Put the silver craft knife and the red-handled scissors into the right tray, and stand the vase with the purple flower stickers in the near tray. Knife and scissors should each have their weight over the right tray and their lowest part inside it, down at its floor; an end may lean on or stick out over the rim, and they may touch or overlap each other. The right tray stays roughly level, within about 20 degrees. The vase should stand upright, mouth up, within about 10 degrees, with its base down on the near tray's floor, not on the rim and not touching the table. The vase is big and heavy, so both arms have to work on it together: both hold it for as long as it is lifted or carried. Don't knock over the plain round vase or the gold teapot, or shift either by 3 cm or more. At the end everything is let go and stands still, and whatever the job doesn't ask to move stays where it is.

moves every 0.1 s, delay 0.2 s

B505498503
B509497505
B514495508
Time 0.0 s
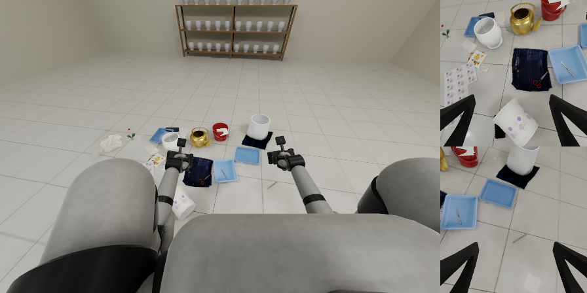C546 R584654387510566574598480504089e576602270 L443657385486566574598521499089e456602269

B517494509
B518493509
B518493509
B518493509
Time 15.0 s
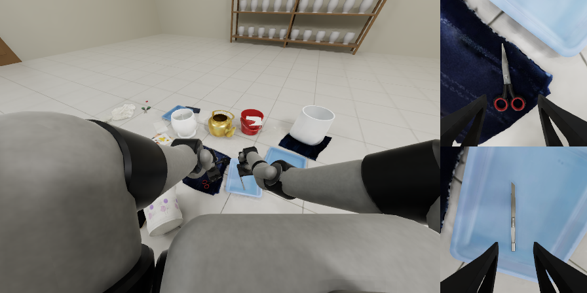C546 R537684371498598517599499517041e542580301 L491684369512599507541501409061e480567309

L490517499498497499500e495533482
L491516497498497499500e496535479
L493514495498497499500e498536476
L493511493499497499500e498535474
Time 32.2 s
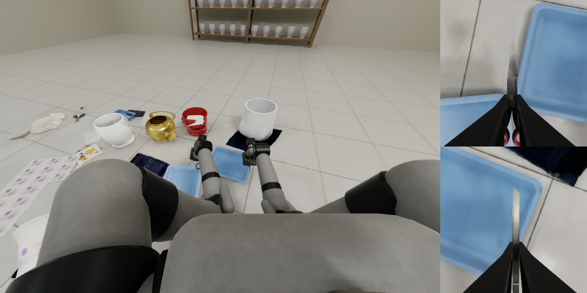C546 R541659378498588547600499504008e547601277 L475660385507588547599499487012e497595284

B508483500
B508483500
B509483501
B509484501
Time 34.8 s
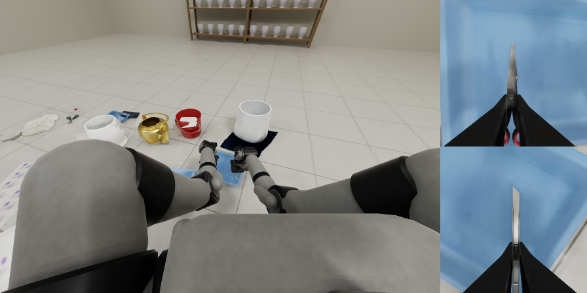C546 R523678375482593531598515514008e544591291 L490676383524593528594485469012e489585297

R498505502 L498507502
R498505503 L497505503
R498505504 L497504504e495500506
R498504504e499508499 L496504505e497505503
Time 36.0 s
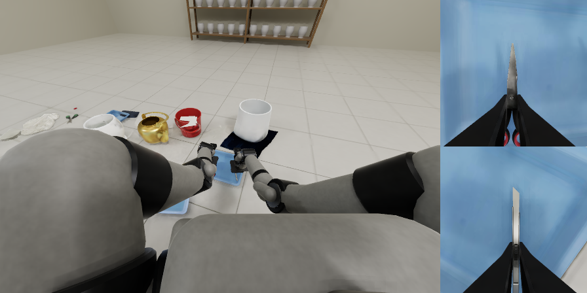C546 R523680377482593532598514514008e543589293 L489679384524593529594485470012e484579302

hold
hold
hold
R500501500500500500518 L500501500500501500522
R500501500500500500518 L500501500500501500522
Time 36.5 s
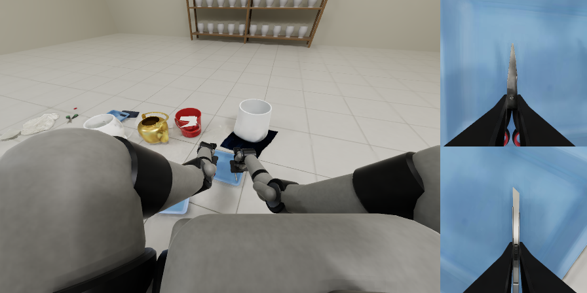C546 R523680377481593532598515514008e543589294 L489678384524593529594485470012e484579302

R500501500500500500512 L500501500500500500514
hold
hold
hold
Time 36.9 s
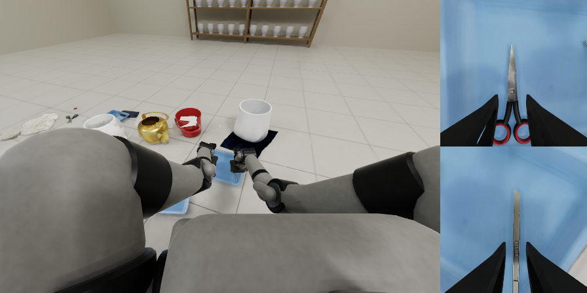C546 R523680377481593532598515514024e543589293 L489678384524593529594486470033e484579302

hold
R500485500 L499480501
R500469500 L497459501
R502464502504500500500 L486453501504496499500e520539462
R508469501506501499500 L476462501508494498500e505530469
R514475497507501498500 L460476501509494500500
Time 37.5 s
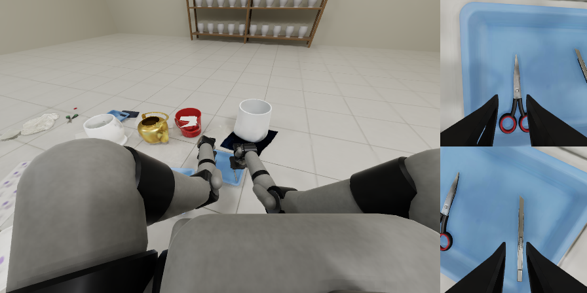C546 R521670379480592534598515515024e543593289 L487667388523592532594488467033e489586296

R515474500510501498500 L454481502509495501500
R514470503512501498500 L457478505510495500500
R515470503512501497500 L457473510511495500500
R514470503511501497500 L457472510511495501500
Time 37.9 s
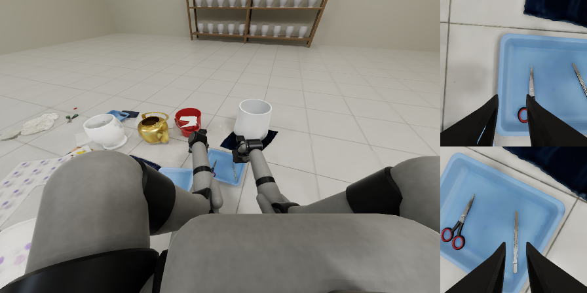C546 R525656381482587546598512517024e545599281 L475653391522586546595491472033e488594288

R513469503512500497500 L458473510511495501500
R513468504512500498500 L458471511512495500500
R513469505512501498500 L457471511512495500500
R513468506513501498500 L457466514512496501500
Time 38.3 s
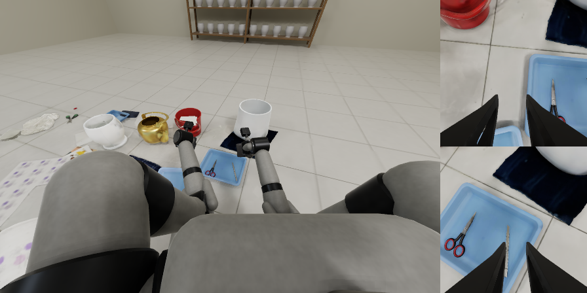C546 R530641383484578561598506518024e549602275 L459641396518577561597495477033e485595287

R511466506513500497500 L458464515512496501500
R509482502507500498500 L473477509508497501500
R504497499 L488492502503498501500
R502504498 L497501499
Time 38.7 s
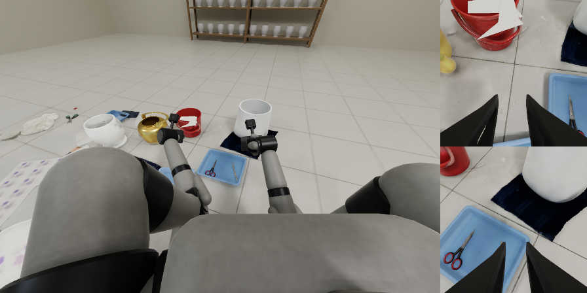C546 R534628386486566573598502518024e552604271 L444629401515567573598498481033e481594289

R501503499 L498502498
R501502499 L497502498
R501502499 L497502498
R501502499 L498502498
R501502499 L499502499
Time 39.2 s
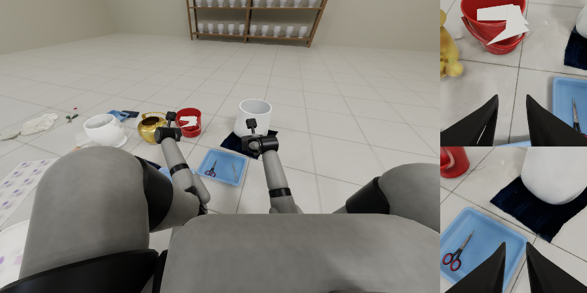C546 R535627386486566574598501518024e552604271 L442628401514565574598499482033e481593289

L499502499
hold
hold
hold
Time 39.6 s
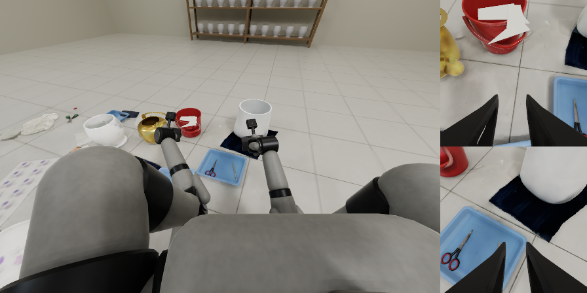C546 R535628386487566574598500518024e552604271 L442628401514565574598499482033e480594289

B497503505
B494507509
B491510513
B489513515
B489514515
B489515515
B489515514
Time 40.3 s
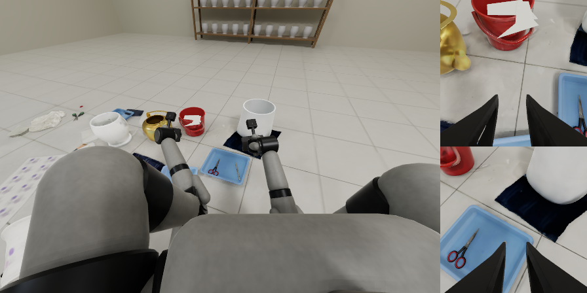C546 R535628386486566574598500518024e553604271 L442628401514565574598499482033e481594289

B488515514
B488515514
B488515514
B488515515
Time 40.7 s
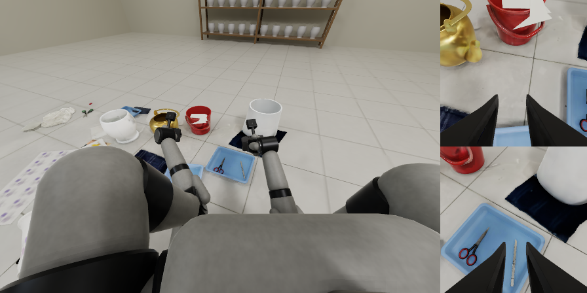C546 R535628386486566574598500518024e553604271 L442628401514565574598499482033e481594289

B489515515
B489514515
B489514514
B488514514
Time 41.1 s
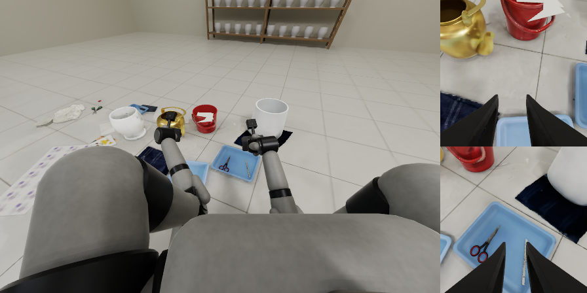C546 R535628386486566574598500518024e553604271 L442628401514565574598499482033e481594289

B488515514
B488515514
B488515515
B488515515
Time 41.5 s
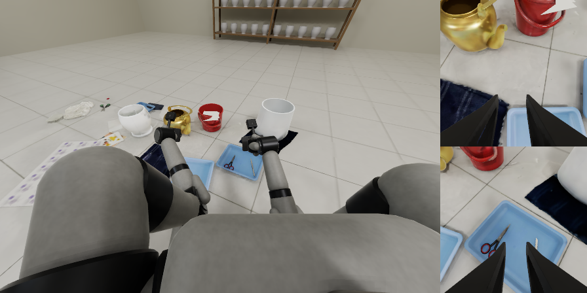C546 R535628386486566574598500518024e553604271 L442628401514565574598499482033e481594289

B491516515
B493517514
B495518514
B495519514
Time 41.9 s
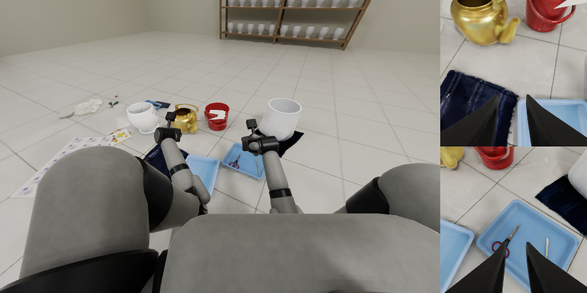C546 R535628386486566574598500518024e553604271 L442628401514565574598499482033e481594289

B495519515
B496519515
B496519515
B496518514
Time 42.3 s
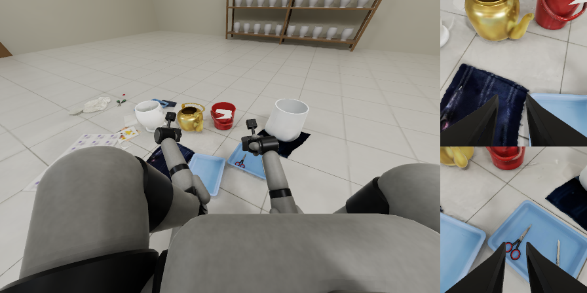C546 R535628386486566574598500518024e553604271 L442628401514565574598499482033e481594289

B496518514
B496518514
B496519514
B496519514
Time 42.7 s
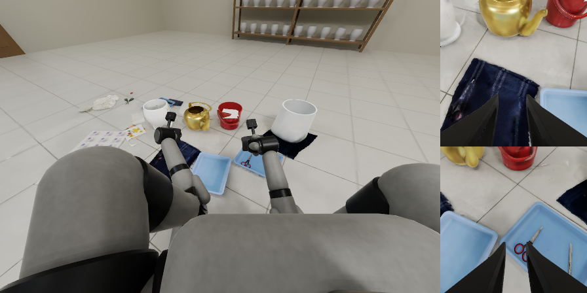C546 R535628386486566574598500518024e553604271 L442628401514565574598499482033e481594289

B496519514
B496519514
B496519515
B496519515
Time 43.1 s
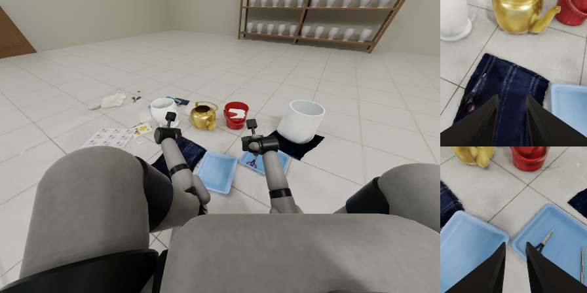C546 R535628386486566574598500518024e553604271 L442628401514565574598499482033e481594289

B495519514
B495519514
B496519514
B496519514
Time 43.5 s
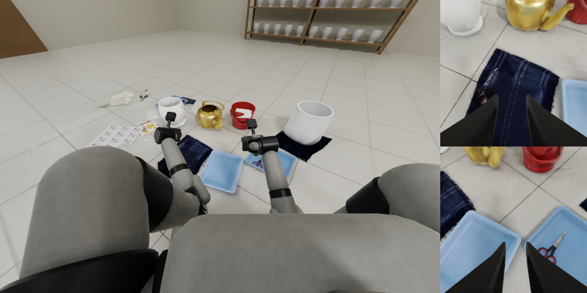C546 R535628386486566574598500518024e553604271 L442628401514565574598499482033e481594289

B496519515
B496519515
B496519515
B496518514
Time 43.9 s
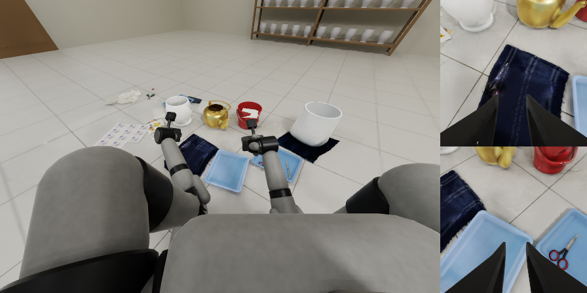C546 R535628386486566574598500518024e553604271 L442628401514565574598499482033e481594289

B496518514
B496518514
B496519514
B496519514
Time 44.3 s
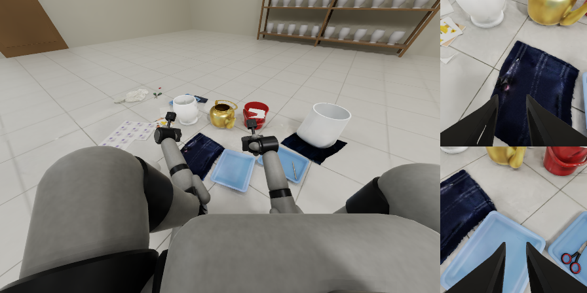C546 R535628386486566574598500518024e553604271 L442628401514565574598499482033e481594289

B496519514
B496519514
B496519515
B496519515
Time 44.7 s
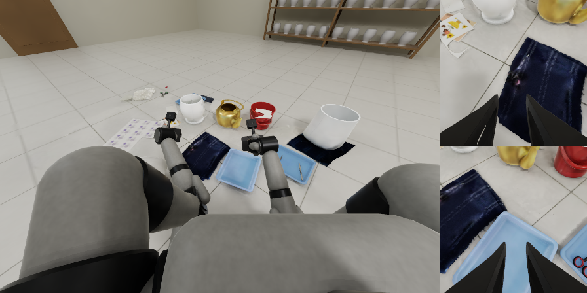C546 R535628386486566574598500518024e553604271 L442628401514565574598499482033e481594289

B496519515
B496519514
B496519514
B496519514
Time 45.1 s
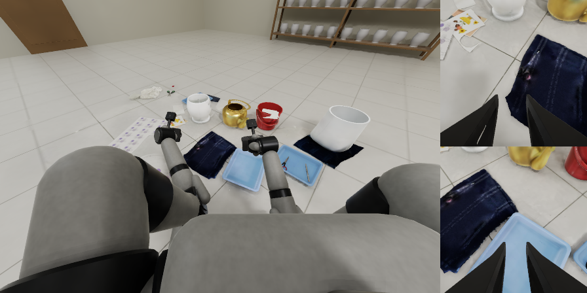C546 R535628386486566574598500518024e553604271 L442628401514565574598499482033e481594289

B496519515
B496519515
B496519515
B496518514
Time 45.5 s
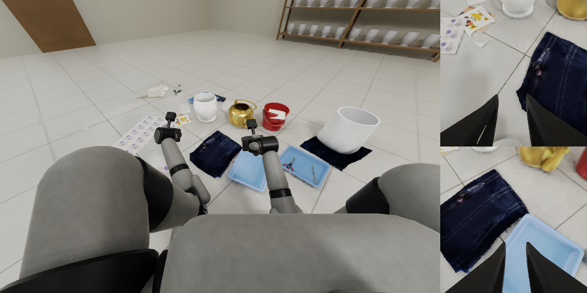C546 R535628386486566574598500518024e553604271 L442628401514565574598499482033e481594289

B496518514
B496518514
B496519514
B496519515
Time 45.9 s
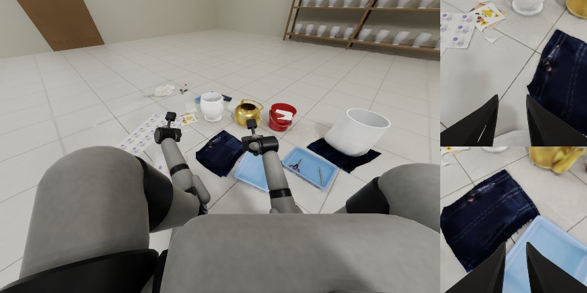C546 R535628386486566574598500518024e553604271 L442628401514565574598499482033e481594289

B496519514
B496519515
B496519514
B496519515
